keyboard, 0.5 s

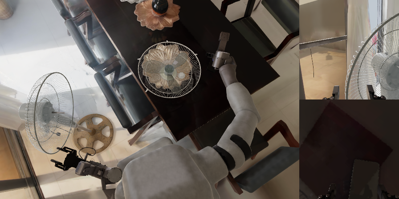R 412 1064 655, 18 79 58, 96 -1 -28, 69. L -394 848 37, -93 -14 34, 34 0 94, 45. Camera 1136, 0 95 32, 100 0 0

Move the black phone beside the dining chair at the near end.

R> d12 f22 s12 k2 e5
